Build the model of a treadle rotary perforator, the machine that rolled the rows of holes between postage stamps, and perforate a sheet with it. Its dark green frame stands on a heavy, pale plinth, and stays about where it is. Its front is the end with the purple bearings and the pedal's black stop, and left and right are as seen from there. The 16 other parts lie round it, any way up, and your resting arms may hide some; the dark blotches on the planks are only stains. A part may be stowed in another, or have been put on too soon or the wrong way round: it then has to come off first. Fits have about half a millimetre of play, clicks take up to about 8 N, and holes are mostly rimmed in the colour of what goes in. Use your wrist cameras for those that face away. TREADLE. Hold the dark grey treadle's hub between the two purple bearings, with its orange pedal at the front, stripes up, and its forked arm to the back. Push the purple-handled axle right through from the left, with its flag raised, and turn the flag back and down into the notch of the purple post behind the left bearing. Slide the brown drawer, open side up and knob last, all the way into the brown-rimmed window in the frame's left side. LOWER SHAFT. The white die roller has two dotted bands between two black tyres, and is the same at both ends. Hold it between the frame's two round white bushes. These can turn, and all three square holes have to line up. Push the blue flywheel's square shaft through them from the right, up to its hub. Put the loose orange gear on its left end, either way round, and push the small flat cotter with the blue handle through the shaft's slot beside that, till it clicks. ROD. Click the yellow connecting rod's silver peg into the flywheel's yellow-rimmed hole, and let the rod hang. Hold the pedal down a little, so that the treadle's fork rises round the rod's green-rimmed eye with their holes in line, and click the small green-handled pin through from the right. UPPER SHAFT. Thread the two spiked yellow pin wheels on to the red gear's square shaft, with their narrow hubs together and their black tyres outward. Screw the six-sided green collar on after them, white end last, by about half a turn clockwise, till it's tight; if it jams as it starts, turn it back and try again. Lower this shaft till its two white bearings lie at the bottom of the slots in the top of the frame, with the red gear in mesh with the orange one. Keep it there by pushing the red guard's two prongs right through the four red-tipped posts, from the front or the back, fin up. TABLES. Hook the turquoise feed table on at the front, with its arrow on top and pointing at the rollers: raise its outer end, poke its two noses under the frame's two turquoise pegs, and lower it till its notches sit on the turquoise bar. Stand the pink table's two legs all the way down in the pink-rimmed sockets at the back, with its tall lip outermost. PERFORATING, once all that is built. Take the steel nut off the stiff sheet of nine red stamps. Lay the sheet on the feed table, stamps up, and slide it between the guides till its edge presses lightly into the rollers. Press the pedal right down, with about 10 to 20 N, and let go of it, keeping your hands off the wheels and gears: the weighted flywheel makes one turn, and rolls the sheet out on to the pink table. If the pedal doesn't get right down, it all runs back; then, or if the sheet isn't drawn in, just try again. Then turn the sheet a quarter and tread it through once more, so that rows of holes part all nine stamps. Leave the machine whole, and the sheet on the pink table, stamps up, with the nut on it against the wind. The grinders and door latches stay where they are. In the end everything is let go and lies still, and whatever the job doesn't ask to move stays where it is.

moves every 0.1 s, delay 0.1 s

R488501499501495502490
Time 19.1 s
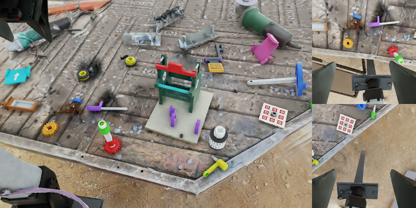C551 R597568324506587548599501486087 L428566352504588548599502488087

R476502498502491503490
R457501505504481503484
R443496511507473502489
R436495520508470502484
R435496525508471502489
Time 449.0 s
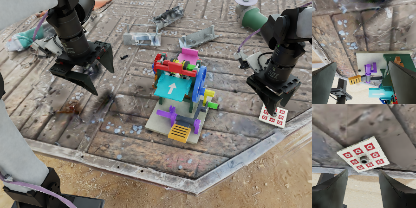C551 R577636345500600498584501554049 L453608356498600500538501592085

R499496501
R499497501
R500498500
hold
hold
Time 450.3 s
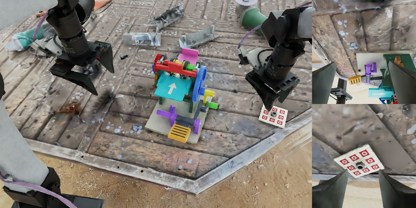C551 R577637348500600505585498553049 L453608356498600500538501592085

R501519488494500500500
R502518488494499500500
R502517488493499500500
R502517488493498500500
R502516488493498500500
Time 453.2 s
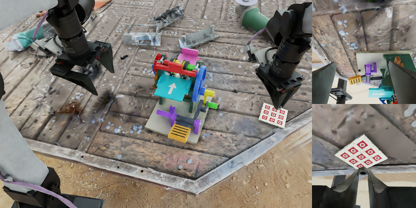C551 R578635346500600499593500537015 L453608356498600500538501592085

R503490511502547501490
R502492513502548501490
R502493513502549501490
R503493515502550501490
R504493516502550501490
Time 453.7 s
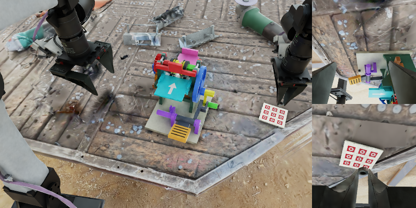C551 R581633348500600500597500478015 L453608356498600500538501592085

R505493518502550501490
R505493519502550501490
R507493520502550501490
R508493521502550501490
R510493522502550501490
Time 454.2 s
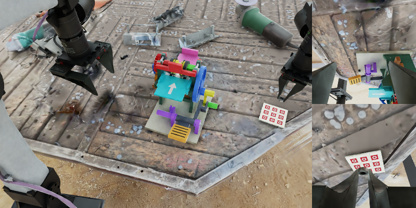C551 R583633353499600500568501427015 L453608356498600500538501592085

R512492522502550500490
R514493522502549500490
R516493522503548500490
R514504516501541500490
R511514511500534500490
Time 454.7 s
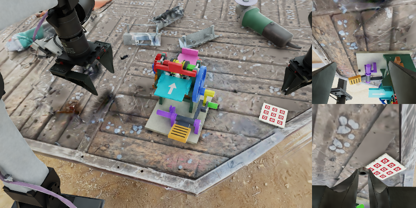C551 R588633359499600500517501401015 L453608356498600500538501592085

R506519507499522500490
R502520502498514500490
R500514500499508500490
R500508500499505499490
R500503501500504499490
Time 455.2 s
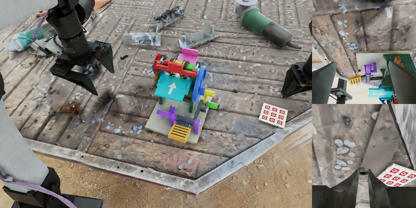C551 R590640361499600500495500400015 L453608356498600500538501592085

R501502501500503499490
hold
hold
hold
R500502501
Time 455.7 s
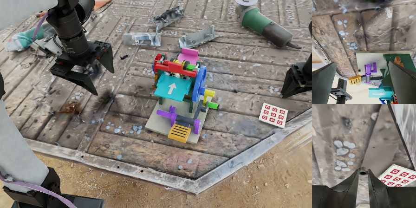C551 R590640361499600500494500400015 L453608356498600500538501593085

R501502500
R500504500
R500506500
R500507500
R500507500
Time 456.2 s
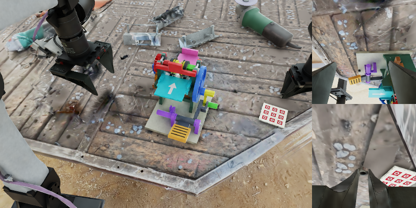C551 R590641361499600500492500400015 L453608356498600500538501593085

R500505500
R500503500
hold
R500502499
hold
hold
R500500500
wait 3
R500500500500500500514
R500500500500500500514
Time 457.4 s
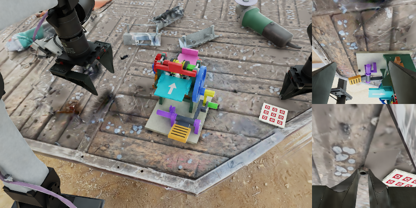C551 R590643361499600500492500400015 L453608356498600500538501593085

R500500500500500500512
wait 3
R501482506504500500500
R502466512507500499500
R498456512508498498506
R494448513509497498506
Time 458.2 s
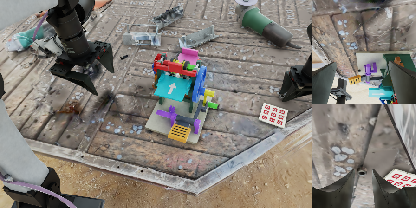C551 R590642361499600499492499400029 L453608356498600500538501593085

R491451502510490495520
R487456495512482491517
R483462484513473486525
R481470477513467482516
R482475473513464479525
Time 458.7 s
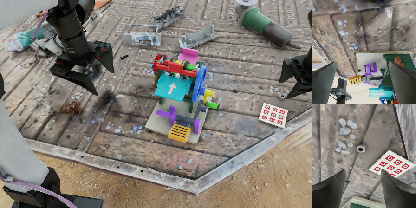C551 R586631358507599509508508401061 L453608356498600500538501593085

R483477471514462477517
R484481471514463475515
R484484470513463473506
R486488469513466471500
R489491469513470469500
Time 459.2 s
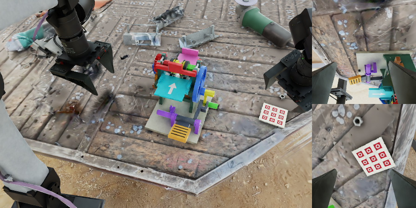C551 R577629347523590536555519419086 L453608356498600500538501593085

R490495469514472470500
R490498471514473471500
R495501478510479476500
R499502486507485480500
R506507497503491487500
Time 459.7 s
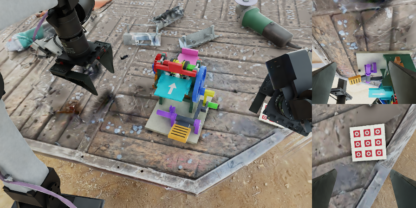C551 R571632336531572562584509446086 L453608356498600500538501593085

R508513502499495493500
R507510505498497496500
R507509503497498497500
R504502502
R502499502
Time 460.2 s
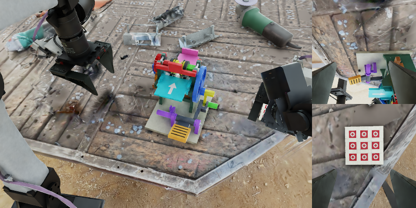C551 R573637337534570563587502451086 L453608356498600500538501593085

R500498501
R500498501
R500498501
R500498501
R500498501
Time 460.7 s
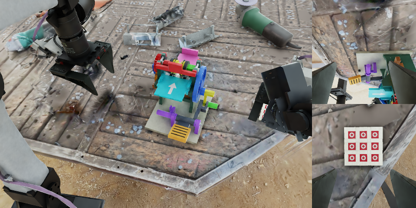C551 R573637337534570563587501451086 L453608356498600500538501593085

R500498501
R499498501
R499498501
R500497501
R500497500
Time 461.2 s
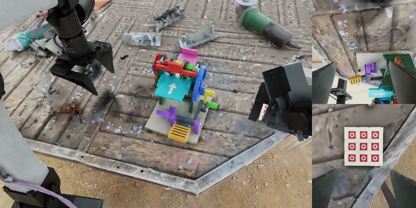C551 R573637337533570563588501452086 L453608356498600500538501593085

R500497501
R500497501
hold
hold
hold
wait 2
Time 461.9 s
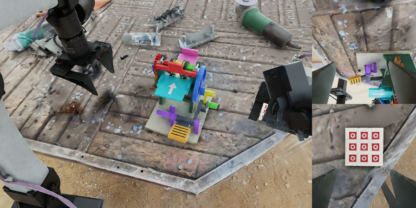C551 R573636337533570563588502452086 L453608356498600500538501593085

R500501501
R501502501
R502505503
R502507504
R502509502
R502513500497499499500
R502515501497499499500
R503515500496499499500
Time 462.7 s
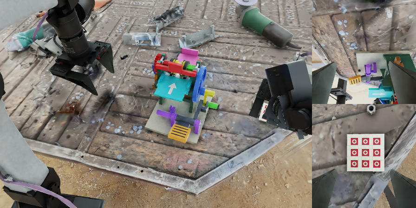C551 R574636340533568566587504452086 L453608356498600500538501593085

R503516500496499499500
R503515501497499499500
R502514499497499499500
R502514498496500499500
R502513499496500499500
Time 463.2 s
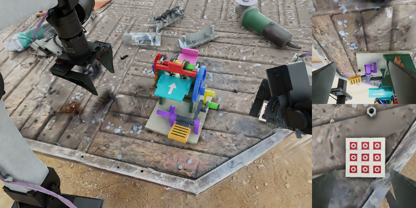C551 R575638341533568565588504452086 L453608356498600500538501593085

R501512499497500499500
R501509501
R500508500
R500508499
R500508498
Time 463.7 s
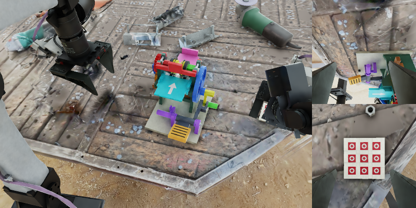C551 R576640342534568565587503451086 L453608356498600500538501593085

R500507499
R500506499
R500503499
hold
hold
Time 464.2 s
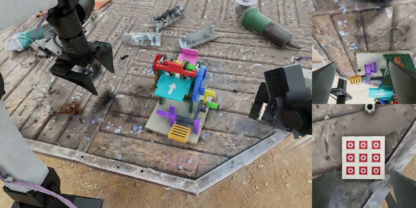C551 R576641341534569564587502452086 L453608356498600500538501593085

hold
R500501500500499500460
R500501500500499500460
R500501499499500500460
R500502498499500500460
R500502498499500500461
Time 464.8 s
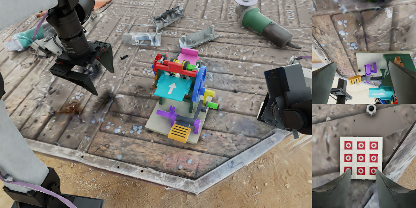C551 R576641342534569564588502452030 L453608356498600500538501593085

R500502498499500501479
R500502498
R500501498
R500501498
R500501498
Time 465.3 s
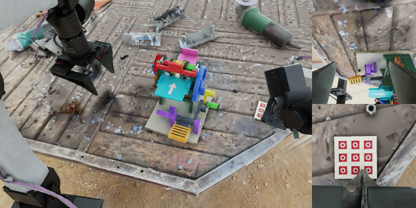C551 R576641342533569564588502452000 L453608356498600500538501593085

R498487505502500501500
R497474512506500502500
R491462513507501502500
R486453514509502502500
R471442513511501504500
R458437509512500505500
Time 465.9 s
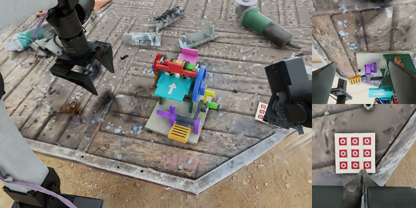C551 R574637339533573560588499453000 L453608356498600500538501593085

R449433504513499505500
R447430502514500506500
R446427499516500507500
R447426497517500508500
R445431495516500507500
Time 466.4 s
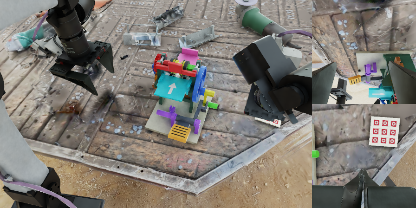C551 R554618333526573563592501461000 L453608356498600500538501593085

R444437495515500506500
R441441496515501507500
R439446497513501507500
R436453499511502508500
R433458502510502509500
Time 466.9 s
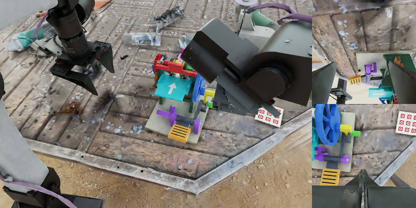C551 R531600326519569569595505469000 L453608356498600500538501593085

R430474505505503508500
R429487506500504507500
R433500509498506505500
R437508511497507504500
R453510516499507504500
